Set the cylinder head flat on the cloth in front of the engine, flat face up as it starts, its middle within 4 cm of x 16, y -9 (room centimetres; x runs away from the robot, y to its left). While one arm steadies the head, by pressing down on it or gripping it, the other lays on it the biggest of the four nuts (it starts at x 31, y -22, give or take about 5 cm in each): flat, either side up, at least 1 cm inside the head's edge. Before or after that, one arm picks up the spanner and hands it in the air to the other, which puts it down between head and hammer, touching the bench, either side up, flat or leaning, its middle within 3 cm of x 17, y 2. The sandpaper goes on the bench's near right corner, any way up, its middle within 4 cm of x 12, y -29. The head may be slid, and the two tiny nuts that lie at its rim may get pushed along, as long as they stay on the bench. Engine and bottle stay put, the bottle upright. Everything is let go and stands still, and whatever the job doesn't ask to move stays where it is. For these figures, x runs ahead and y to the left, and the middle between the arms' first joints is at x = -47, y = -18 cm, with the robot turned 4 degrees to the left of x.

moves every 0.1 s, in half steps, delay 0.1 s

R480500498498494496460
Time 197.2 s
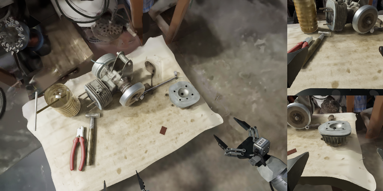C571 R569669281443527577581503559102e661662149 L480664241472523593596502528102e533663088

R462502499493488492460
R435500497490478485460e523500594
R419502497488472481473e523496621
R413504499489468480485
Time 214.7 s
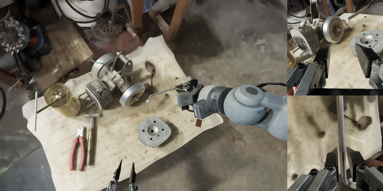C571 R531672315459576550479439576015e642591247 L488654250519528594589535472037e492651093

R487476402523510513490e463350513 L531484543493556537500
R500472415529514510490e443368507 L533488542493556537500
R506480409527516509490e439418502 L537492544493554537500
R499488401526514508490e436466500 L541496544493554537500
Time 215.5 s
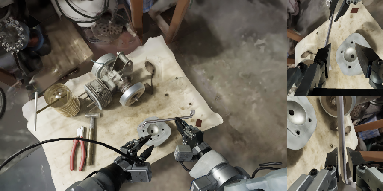C571 R527663282460548578507416554015e628576248 L507652266560559553513559420037e471631138

R489498471506502501490 L513508517496518511500e491460543
R496506486 L500502507498504503500
R501504498 L496504500
hold
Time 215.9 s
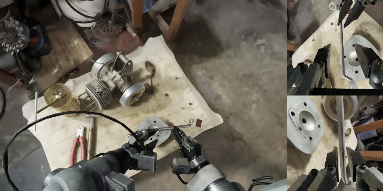C571 R525663276461545580509415552015e622577248 L510653269561565546500558418037e470625148

R501504498
R501504498
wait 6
L513524517500500500493
L529550535500500500493
L525546526498502499495
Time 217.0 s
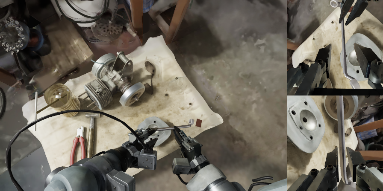C571 R525663276461545580508415552015e622578248 L512657273561564546500558419032e471625149

L504528514e497488510
L492510509e487480502
L494506506
L498502503500500500470
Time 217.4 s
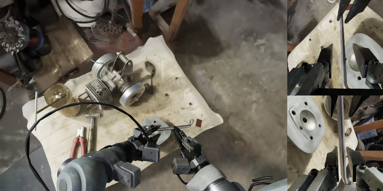C571 R525663276461545580508415552015e622578248 L513661275561565545500558418031e472625151

L501498503500500500470
L503496502500500500481
L502496501500500500488
L502496501500500500488
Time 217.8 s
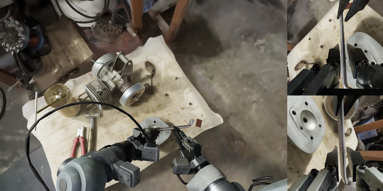C571 R525663276461545580508415552015e622578248 L512662275561565545500557418013e472624151

L503496502500500500488
L502496501
hold
hold
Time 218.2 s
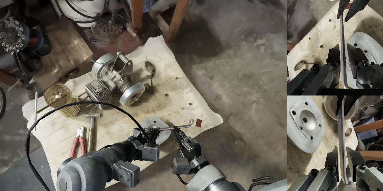C571 R525663276461545580508415552015e622578248 L512662275561565545500557418013e472624152

hold
hold
R500500500500500500516
R500500500500500500516
R500500500500500500513
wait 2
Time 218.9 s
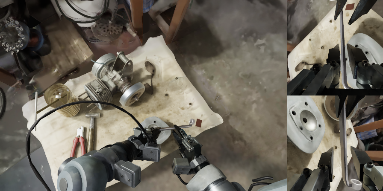C571 R525663276461545580508415552029e623577248 L513661275561565545500557418013e472624152

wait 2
R522492482 L477506503
R543482465 L456508505
R541486489487508511500e534460501 L442506485495474488490
R529492521474514522500e544448500 L440502463490448478490
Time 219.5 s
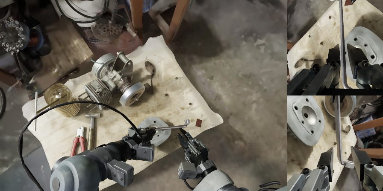C571 R530662273461546580511416553029e626576248 L507662275561564547504557418013e471624150

R522490550471516527500 L445516450488442477490
R521500551469516526500 L462514458491446476490
R511506557469518526500e550484497 L468516463489446475490
R506510561469518526500e539490497 L465518468489444475490
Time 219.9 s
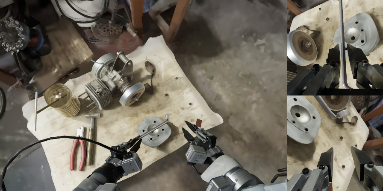C571 R534663281459558571534437570029e638571248 L493665267545559567553543427013e468631128

R502518568472518525500 L471522474489444475490
R500526572470520524500 L472528477489444475490
R493536572470520524500 L476530482489444475490
R490538577471520527500 L480532486489444475490e543546469
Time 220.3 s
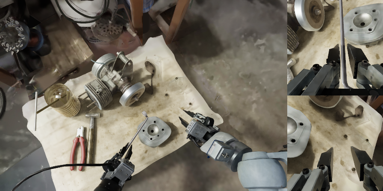C571 R533667292457564563549458576029e643572248 L486669263526558577582528451013e471637117

R489546576472518525500 L487532490490444473490e539538481
R486548577474518522500 L486536492489444475490
R480550576475516520500e486560501 L488542493490446478490
R476550574477516519500e479564500 L478556490486444480490e471470514
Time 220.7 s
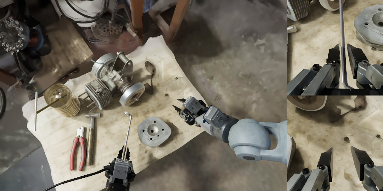C571 R529677305452569554563484576029e643581248 L482675262506560580599507488013e475641113

R486544561482514515500 L493570492489466487490e489486512
R489532547487510511500 L501572498497494498490
R495514529494506506500 L494556499
R499504513 L494542494
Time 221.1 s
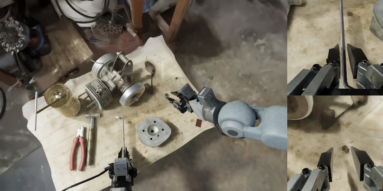C571 R525685315449571549569499572029e638590248 L480687262495564577600500507013e471637114

L501524498e483478506
L503516499e477472508
L496504500499500502514
L500500500499500502514
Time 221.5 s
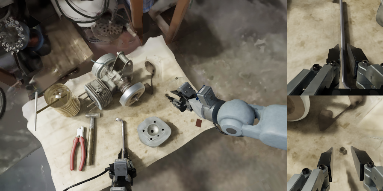C571 R525685316449570550570500572029e638590248 L480691261495564577600500507014e469634115

L503500499499500502512
Le491488504
Le491488504
hold
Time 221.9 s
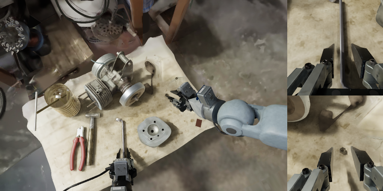C571 R525685316449570550570500572029e638590248 L480692261495564576600500507026e468633115

hold
hold
hold
R494506506500500500493 L500478500
R491514511500500500493 L497452501
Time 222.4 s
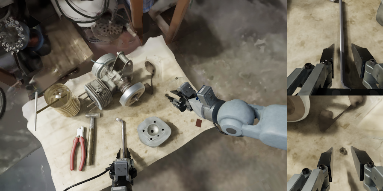C571 R525685316449570550570500572028e637591248 L481691261495565576600500507026e466630116

R492522509500500500494 L515422513500522500474
R498526508 L536412521498546499474e449416524
R502526504 L554436535499548502484e458426550
R504524500 L570472542497542505500
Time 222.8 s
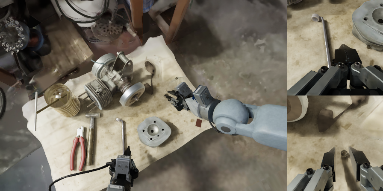C571 R523689317449570550570500572022e635593248 L487677264511565575599499486000e462623119

R504518500 L578504538495530501500
R503512499 L554508531497520501500
R502506501500500500484 L522510515499508502500e497482526
R502504501500500500484 L503504506e492482509
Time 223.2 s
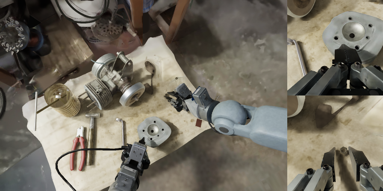C571 R523692317449570550570500571019e634594247 L500677270525567570594500466000e461619130

R503502499500498500490 L496502500
R501502498
R503502502
R503502502
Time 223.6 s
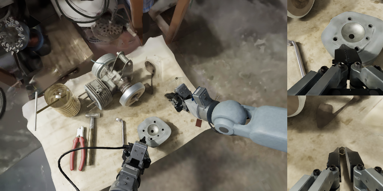C571 R523692317448570549569501572010e634594247 L500677271525567570594500466000e460618131

R503472502
R503442502
R496450502
R492476498e507500500 Le495486501
R497500494e504510498 Le495486501
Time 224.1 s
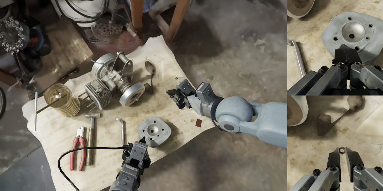C571 R524685318449570550569500572010e636591248 L500677271525567570594500466000e460617131

hold
hold
hold
hold
hold
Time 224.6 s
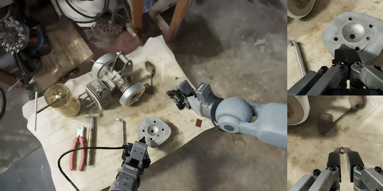C571 R524685317448570549569500572010e637592248 L500677271525567570594500466000e460616131

hold
hold
hold
hold
R497478482500498500490 L507514508
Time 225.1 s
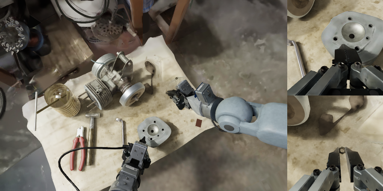C571 R523685317448570549569500572010e637591248 L500677271525567570594500466000e460616131

R490456465500496500490 L516528516
R473444427500490500491 L516530509
R463448396500488500490 L506524501e497488510
R457474374499486502491 L498516499e492478507
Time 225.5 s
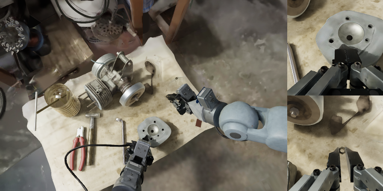C571 R522677308448570548567499574010e640588248 L503681273525567570594500466000e461617133

R457492369499486502491e511520497 L496512500
R468510394497488501490e505530496 L497510498
R476520417497488501490 L498510496
R488522461500494500490 L498510496
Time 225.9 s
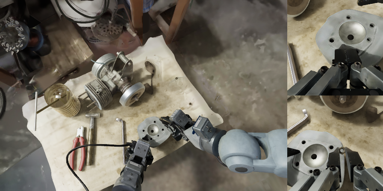C571 R515676286443570543560500580010e641590248 L503682273525567570594500466000e460615135

R494522483 L498510496e493480505
R501518498 L498510496e492476507
R501512503 L499510495
R498506499500500500514 L499508495
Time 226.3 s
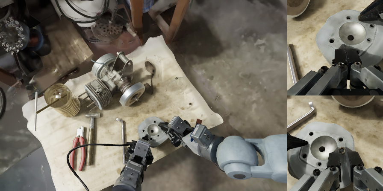C571 R514679283443570542559500581010e641592247 L503682273525566570594500466000e459612135

R498504499500500500509 L499508495
R498502499500500500507 L499508495
L499508495e495482504
L498508496e495482504
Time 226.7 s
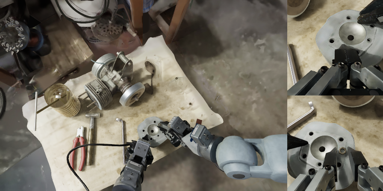C571 R514680283443570542559500581018e641592247 L503682273525566570594500466000e459612135

L499508495
L499508495
L499508495
L499508495
L499508495
L499508495
L499508495
L499508495
L499508495
L499508495
R500488500 L499508495
R500476500 L499508495
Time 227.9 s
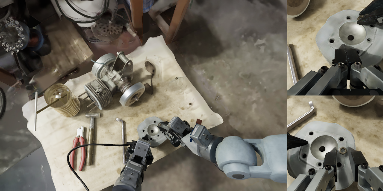C571 R514680283443571542559500581018e641592247 L503682273525566570594500466000e459611136

R520460498500500500526 L499496495
R539452497499500502526 L499484495
R547450495501498503518 L487464479498500499530e482460483
R545450489502498501505 L479446467501502498530e476450465
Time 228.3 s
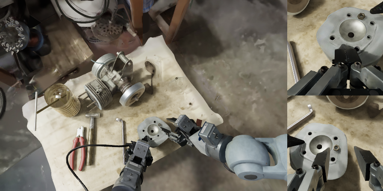C571 R519673283443571542560500580042e646588247 L502681271525568569594500466003e458609134

R536458489 L473432466504502500524
R526466492e537492491 L480432466505502499507
R514480496e522500494 L494452483
R504490498 L503472502
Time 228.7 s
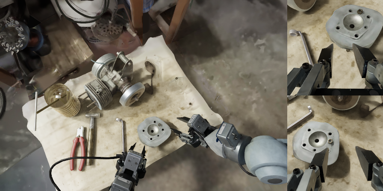C571 R526666281443570542559500581044e655585246 L496673263525568569594500466030e454602126

L512484507
L509484508
L508484507
L508486507
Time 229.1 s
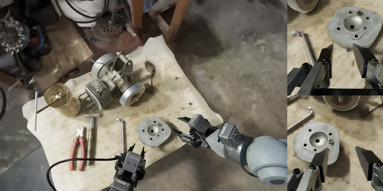C571 R526666281443570542559500581044e656585245 L496672263525568569594500466030e454602125

L505488507
L502494504
L501496503
hold
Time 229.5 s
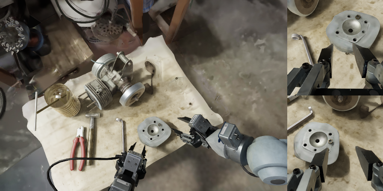C571 R526666281443570542559500581044e656585245 L496670263526567570594500465030e454601125

hold
hold
hold
hold
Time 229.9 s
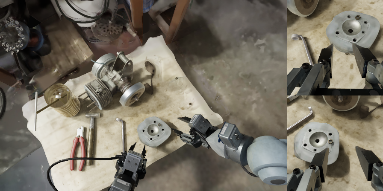C571 R526666281443570542559500581044e656585245 L497670263526567570594500465030e454601126

hold
hold
hold
hold
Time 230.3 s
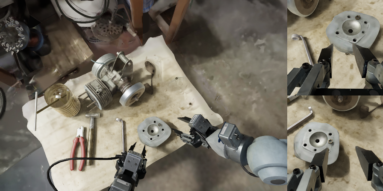C571 R526666281443570542559500581044e656585245 L497670263526567570594500465030e454601126

hold
hold
hold
hold
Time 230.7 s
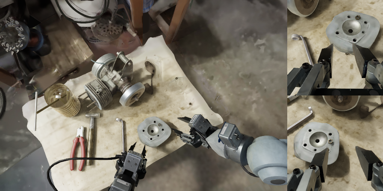C571 R526666281443570542559500581044e656585245 L497670263526567570594500465030e454601126

done
